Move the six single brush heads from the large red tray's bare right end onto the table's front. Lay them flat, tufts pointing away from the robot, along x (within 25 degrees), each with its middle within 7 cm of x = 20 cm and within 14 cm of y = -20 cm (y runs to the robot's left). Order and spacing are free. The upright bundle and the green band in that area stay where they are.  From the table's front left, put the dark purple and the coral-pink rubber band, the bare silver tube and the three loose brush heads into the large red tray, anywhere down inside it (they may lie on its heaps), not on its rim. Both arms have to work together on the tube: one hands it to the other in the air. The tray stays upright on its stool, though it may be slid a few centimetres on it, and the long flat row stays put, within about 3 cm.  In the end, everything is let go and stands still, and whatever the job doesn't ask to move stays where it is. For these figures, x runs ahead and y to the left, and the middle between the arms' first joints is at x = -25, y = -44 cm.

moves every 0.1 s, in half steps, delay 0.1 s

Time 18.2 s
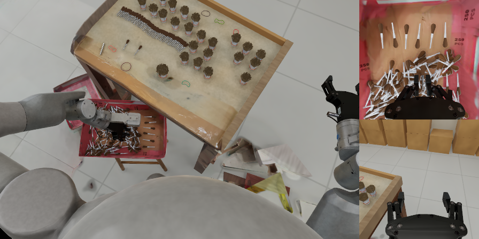C571 R611649326527526593596499472070e570676204 L451737315538593499497501400012e386614283

hold
L502482498
L503464495500500502500
L527468484502502508500
L545482470501504512500
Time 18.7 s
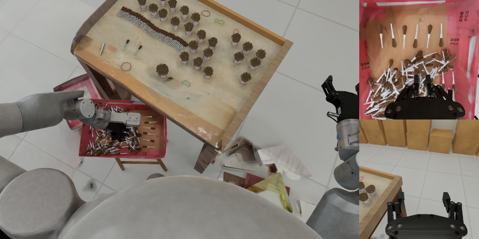C571 R611649326527526593596499472070e570676204 L452733314536593499497500400012e385613282

L543490474502506508500
L537498480501504506500
L531506481502504508500
L532508479501504506500
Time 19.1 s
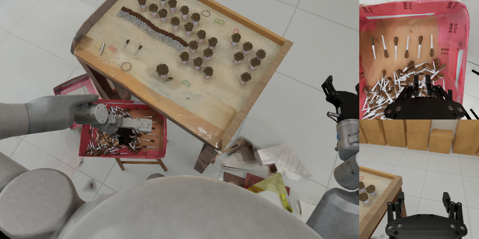C571 R611649326527526593596499472070e570676204 L458732309529596499494500400012e387614285

L525508482499504506500
L519508484
L518504488501502504500
L512504491
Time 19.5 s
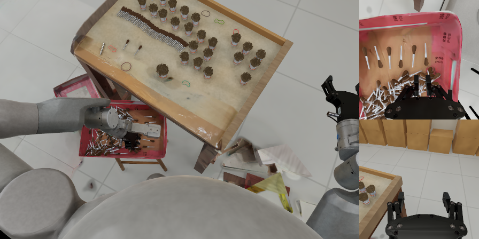C571 R611649326527526593596499472070e570676204 L463734305524597498492500400012e390617289

L512504491
L509504494
L508504492500502502500
L509506494
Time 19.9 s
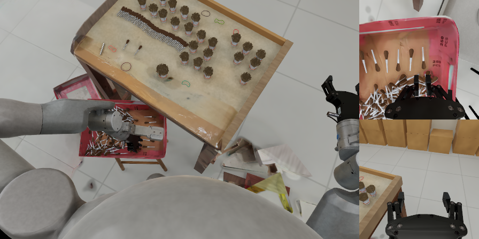C571 R611649326527526593596499472070e570676204 L464734304524597498492500400012e391618290

L511504494498500502500
L505504497
hold
hold
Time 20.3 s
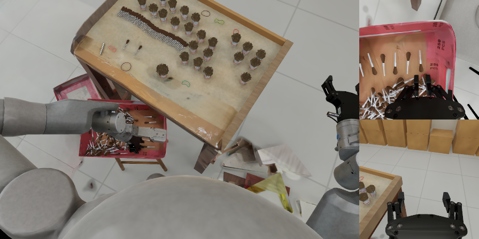C571 R611649326527526593596499472070e570676204 L466735303522597497492499400012e393619291

hold
L505502503
L509502502
L510504500
L510504500
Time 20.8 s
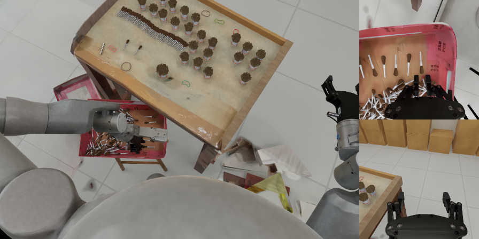C571 R611649326527526593596499472070e570676204 L467735303522597498492500400012e393619292

L508502500
L509504502
L511506502
L510506500
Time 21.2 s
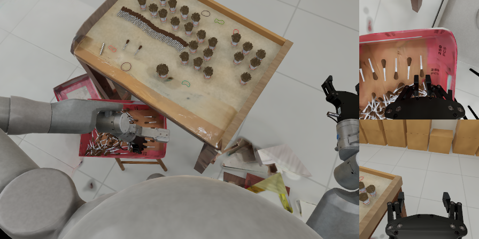C571 R611649326527526593596499472070e570676204 L469736303522597498492500400012e395620293

L510504500
L508504500
L508506500
L506508501
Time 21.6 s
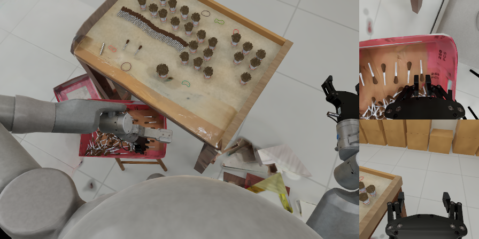C571 R611649326527526593596499472070e570676204 L471737303522597498492500400012e396621295

L508508500
L508508500
L508506500
L506506501
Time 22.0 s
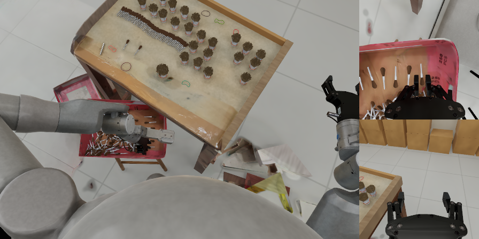C571 R611649326527526593596499472070e570676204 L472738303522597498492500400012e398622296

L506508501
L504510501
L506510501
L504508501
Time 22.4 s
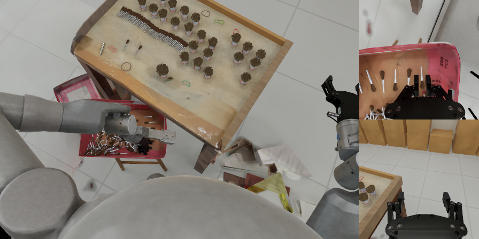C571 R611649326527526593596499472070e570676204 L473740303522598498492500400012e399624297

L504508501
L502510502
L502512500
L502514500
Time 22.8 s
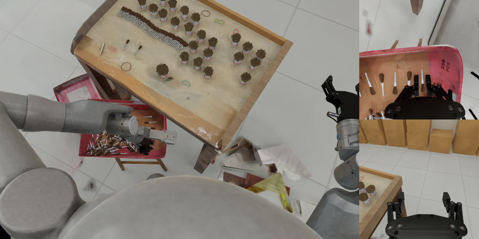C571 R611649326527526593596499472070e570676204 L474742303522597498492500400012e400625297

L502510500
L500508498
L500506498
L498508498
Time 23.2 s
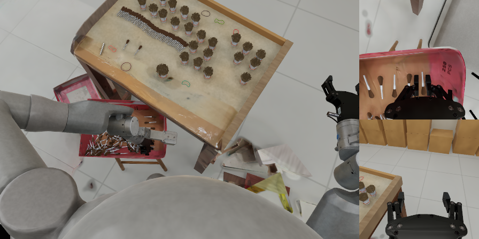C571 R611649326527526593596499472070e570676204 L474744303522597498492500400012e401626298

L500508500
L498508500
L500508500
L500508500
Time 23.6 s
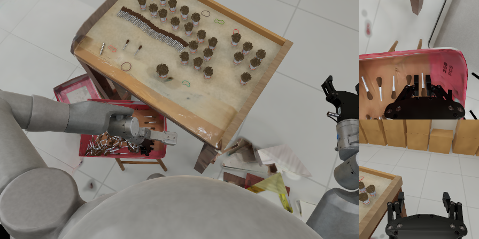C571 R611649326527526593596499472070e570676204 L474745303522597498492500400012e402626298

L500500500
hold
L500498500
L500498500
L500498498
L498498498
hold
L500502500500500500496
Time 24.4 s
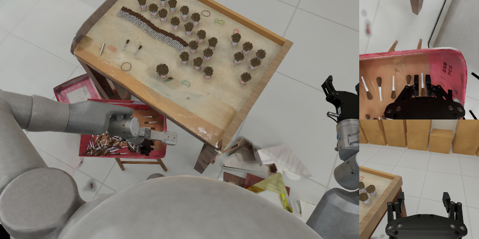C571 R611649326527526593596499472070e570676204 L474744303522597498492500400012e402626298

L502504500
hold
hold
hold
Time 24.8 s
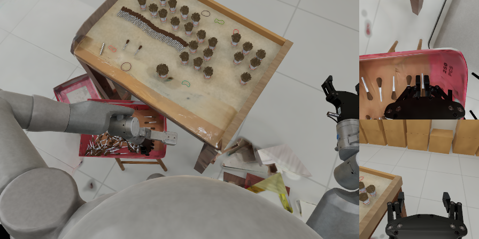C571 R611649326527526593596499472070e570676204 L474745303522597498492500400007e402626298

hold
L498502500
L498504500
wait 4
L500502498500500500494
L500502500500500500494
